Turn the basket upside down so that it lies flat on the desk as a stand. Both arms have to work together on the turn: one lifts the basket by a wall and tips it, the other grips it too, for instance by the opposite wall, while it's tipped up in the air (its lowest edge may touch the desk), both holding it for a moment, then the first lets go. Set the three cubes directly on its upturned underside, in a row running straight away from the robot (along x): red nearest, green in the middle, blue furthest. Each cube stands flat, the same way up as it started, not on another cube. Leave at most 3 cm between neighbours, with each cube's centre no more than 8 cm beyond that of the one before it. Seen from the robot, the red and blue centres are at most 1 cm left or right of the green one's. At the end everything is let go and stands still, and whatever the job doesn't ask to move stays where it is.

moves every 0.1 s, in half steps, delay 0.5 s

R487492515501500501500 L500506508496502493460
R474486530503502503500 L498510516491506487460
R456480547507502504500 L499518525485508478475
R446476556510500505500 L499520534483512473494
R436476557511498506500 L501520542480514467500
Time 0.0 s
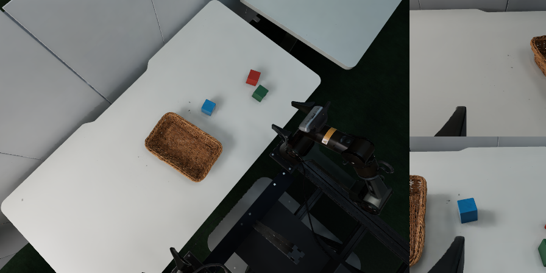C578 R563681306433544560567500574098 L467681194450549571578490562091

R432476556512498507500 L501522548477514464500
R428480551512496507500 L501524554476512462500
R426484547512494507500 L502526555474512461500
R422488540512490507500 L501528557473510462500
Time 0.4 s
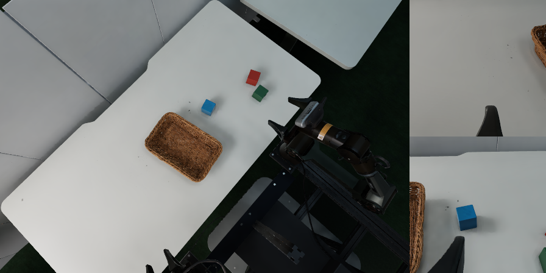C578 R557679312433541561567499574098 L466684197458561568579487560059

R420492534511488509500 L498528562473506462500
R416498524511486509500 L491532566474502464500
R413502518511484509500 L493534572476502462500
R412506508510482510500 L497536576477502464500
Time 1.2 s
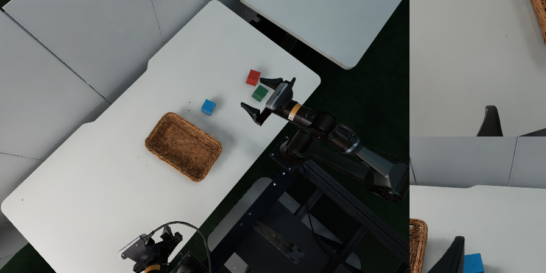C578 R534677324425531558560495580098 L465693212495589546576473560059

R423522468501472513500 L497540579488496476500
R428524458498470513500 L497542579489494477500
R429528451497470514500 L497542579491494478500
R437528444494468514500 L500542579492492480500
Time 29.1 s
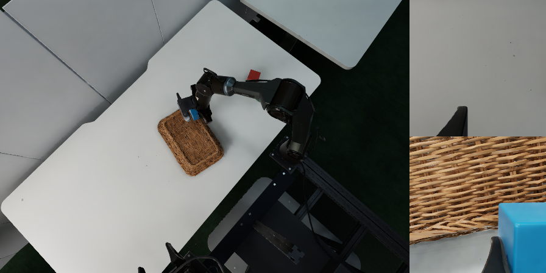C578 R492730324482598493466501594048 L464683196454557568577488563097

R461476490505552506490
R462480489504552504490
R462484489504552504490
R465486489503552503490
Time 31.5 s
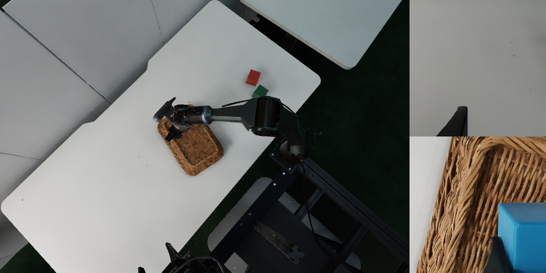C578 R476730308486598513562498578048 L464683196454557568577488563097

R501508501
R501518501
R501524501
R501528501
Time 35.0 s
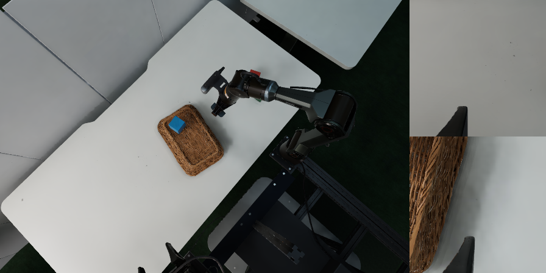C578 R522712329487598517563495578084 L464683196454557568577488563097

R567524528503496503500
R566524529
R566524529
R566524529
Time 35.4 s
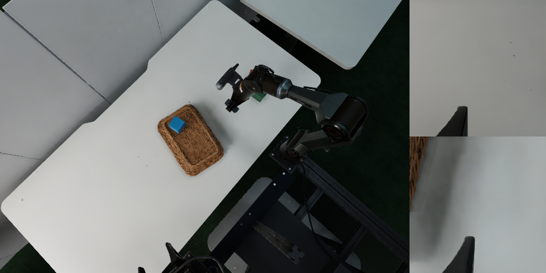C578 R537716335486598516563496578084 L464683196454557568577488563097

R564526530
R564530530
R540522520
R533524515500496503500
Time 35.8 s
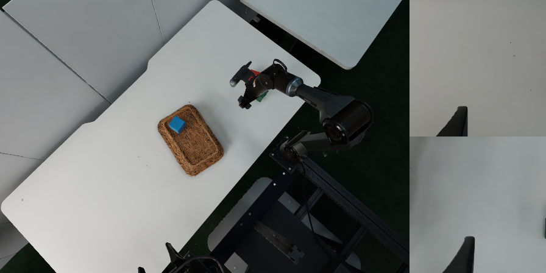C578 R547721339486598516562496578084 L464683196454557568577488563097

R532526514
R535528514
R522520509
R515518508
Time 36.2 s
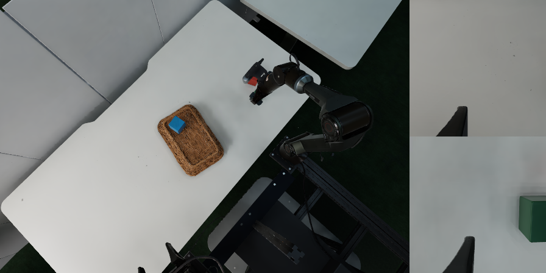C578 R558725344485597517562496578084 L464683196454557568577488563097

R511520506
R510522505
R508520503
R507518502
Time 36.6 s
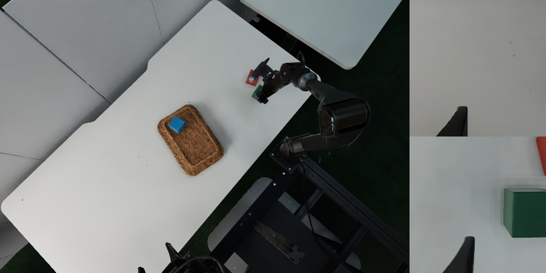C578 R564728347484597517561496579084 L464683196454557568577488563097

R507516502
R507516502
R504516502
R503512500
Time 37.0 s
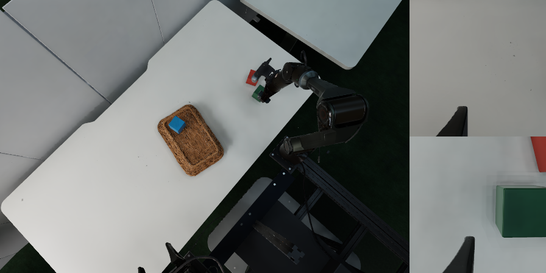C578 R566731348484597517561496579084 L464683196454557568577488563097

R500506497
R499504496
R496504496
R496504496
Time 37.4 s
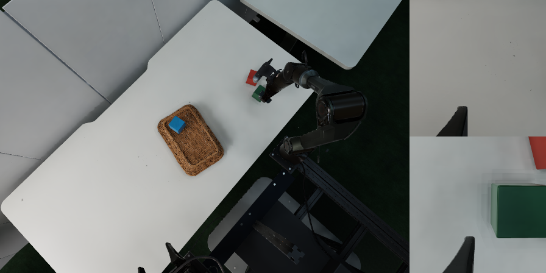C578 R568733349484597517561496579084 L464683196454557568577488563097

R496502496
R496502496
R497502497
hold
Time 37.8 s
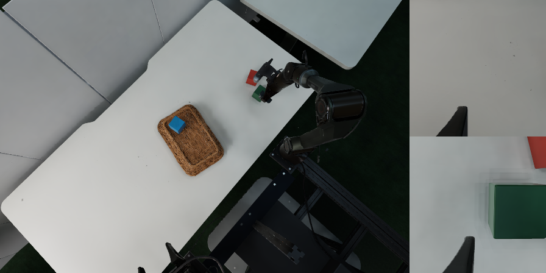C578 R568734350484597517561496579084 L464683196454557568577488563097

hold
hold
hold
R496514504
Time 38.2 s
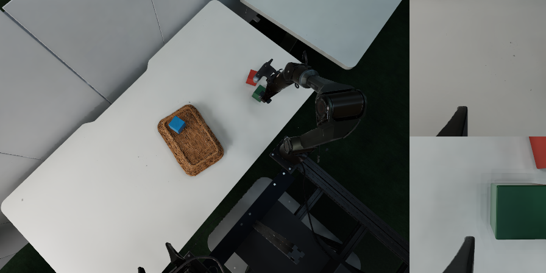C578 R567734349483597517561497579084 L464683196454557568577488563097

R493528510
R488548517503498500500
R484558518
R485558516
R487554515
R490540512
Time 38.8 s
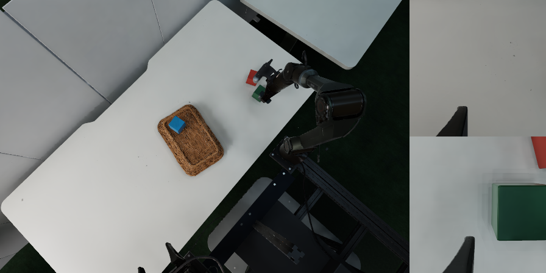C578 R567736350483597516561498579084 L464683196454557568577488563097

R493530510
R496516507501500499460
R498506504501500499460
R497500503500500500460
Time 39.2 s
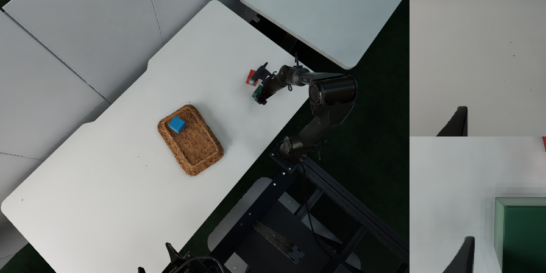C578 R565746352483597516561497579084 L464683196454557568577488563097

R499498501500500500460
R499500501500500500460
R499500501500500500460
R499498501500500500460
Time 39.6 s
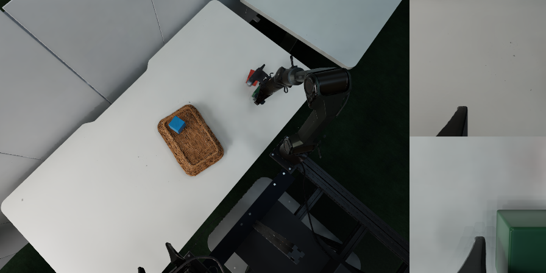C578 R564750353483597517561497579051 L464683196454557568577488563097

R493480498
R487462495
R471448483
R458438473
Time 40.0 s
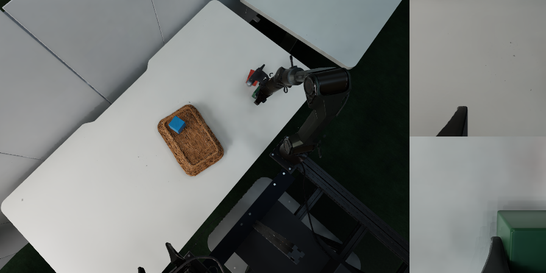C578 R564750353483597517561497579049 L464683196454557568577488563097

R446442466
R443450460
R442458456
R442462453
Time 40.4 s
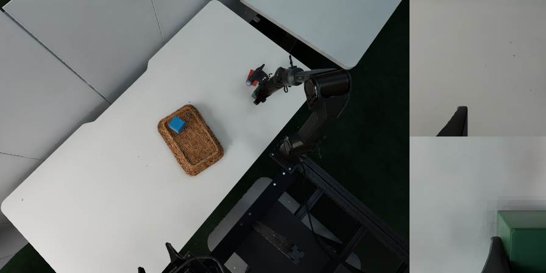C578 R562747351484597517561497579049 L464683196454557568577488563097

R442466450499502501490
R441470451
R439472453
R438472454
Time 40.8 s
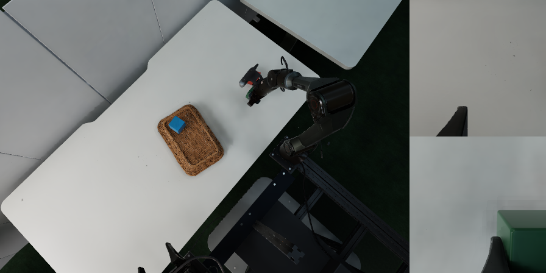C578 R552738346483597517561496579049 L464683196454557568577488563097

R435470457
R432468460
R431468461
R432470462
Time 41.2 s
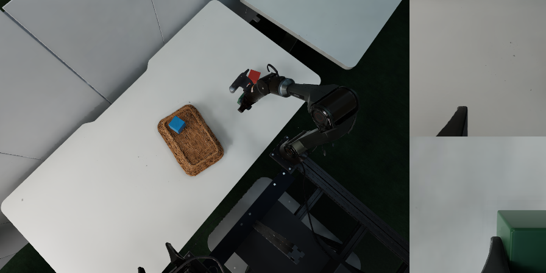C578 R542735336483597515561498579048 L464683196454557568577488563097

R432472462503502503490
R432476460
R433480458
R433480458501502501490
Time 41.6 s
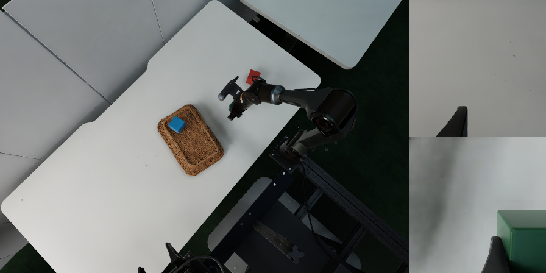C578 R531732328484598515561497579048 L464683196454557568577488563097

R432480460
R431482458
R431482458
R431482458500502500490
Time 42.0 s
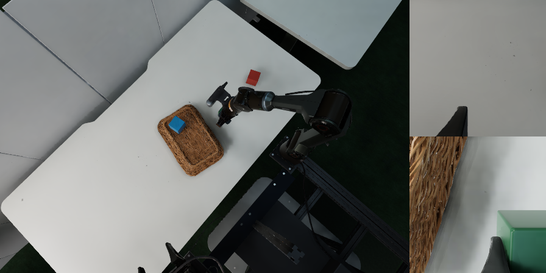C578 R520729321483597516561498579048 L464683196454557568577488563097

R431484458
R432486460
R454488474
R461490479
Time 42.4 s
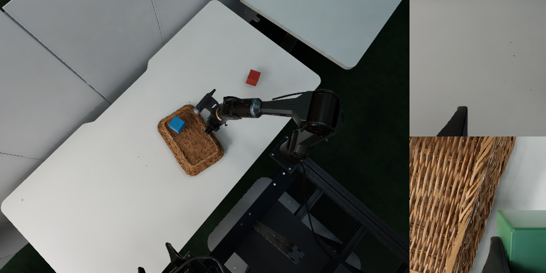C578 R507727312483597516562498579048 L464683196454557568577488563097

R462492480
R460494480503502500490
R468492486
R475496491
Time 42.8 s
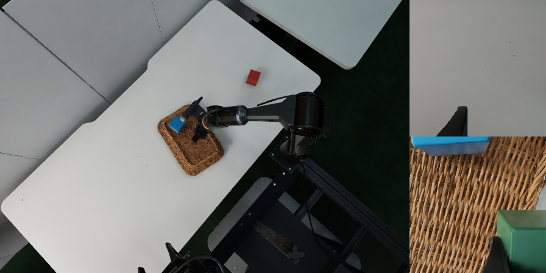C578 R498726305483597516562498578048 L464683196454557568577488563097

R479500495
R480502497
R482500498
R482498498
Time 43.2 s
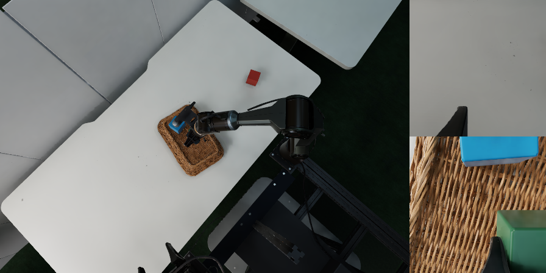C578 R492727301483597516563498578048 L464683196454557568577488563097

R482498498
R482498498
R483496499
R489494502
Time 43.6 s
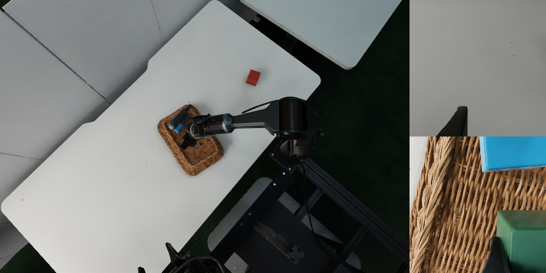C578 R489729300484597516563498577048 L464683196454557568577488563097

R493490504
R494490505
R494490505
R494490505
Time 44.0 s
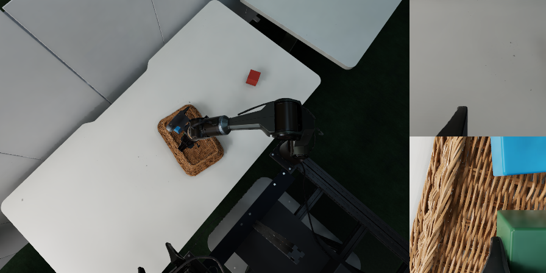C578 R487730298484597516563498577048 L464683196454557568577488563097

R496490504
R500494503
R501496501
hold
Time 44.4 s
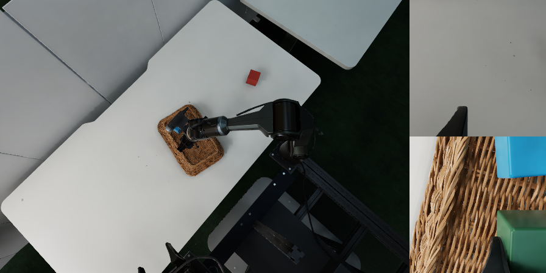C578 R487730298484597516563498577048 L464683196454557568577488563097

hold
R496506504
R493514507
R491518508
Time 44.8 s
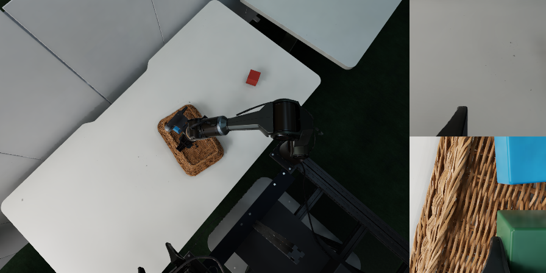C578 R486729299483597517563497578048 L464683196454557568577488563097

R490524510
R490518510500500503527
R490510507498500504527
R491506505498500504522
R494506505500500503505
R496506504
R496506504
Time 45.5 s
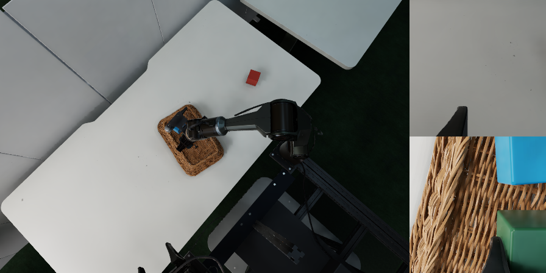C578 R486732299485597517563496578052 L464683196454557568577488563097

R497506503
R503482503
R507456502
R517418509500506500500
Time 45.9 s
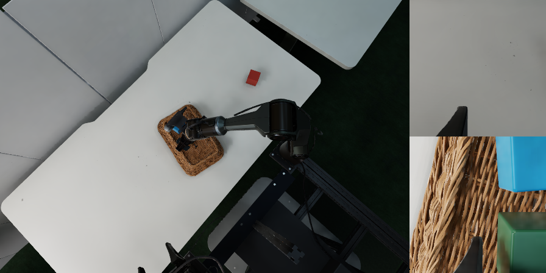C578 R485732300483597517563497578074 L464683196454557568577488563097

R528384515500512500500
R540386523499518499500
R549402528499520499500
R558428536499524499500
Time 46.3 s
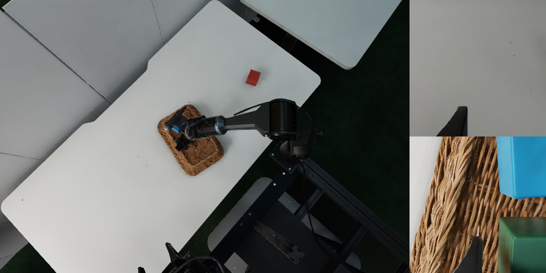C578 R484729300482597518563498578074 L464683196454557568577488563097

R562442540499528499500
R566458545499532499510
R573470546499534496510
R579484549500534494505
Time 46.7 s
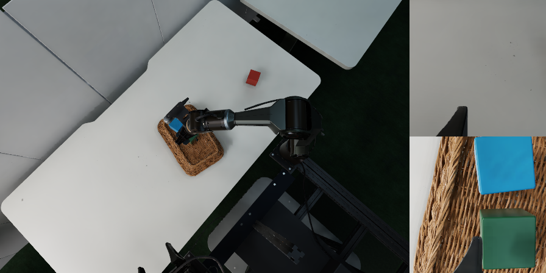C578 R488713304482596520568497574074 L464683196454557568577488563097

R579492552502534496500
R579498555502534496500
R577502556503534497500
R576508555503534497500
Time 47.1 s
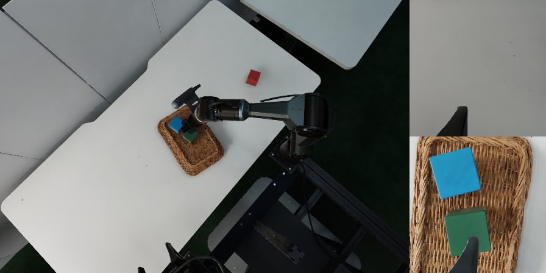C578 R496705311483596523578499563083 L464683196454557568577488563097

R573510555501534499500
R569514556503532500500
R566516556504532502500
R565518554504532502500
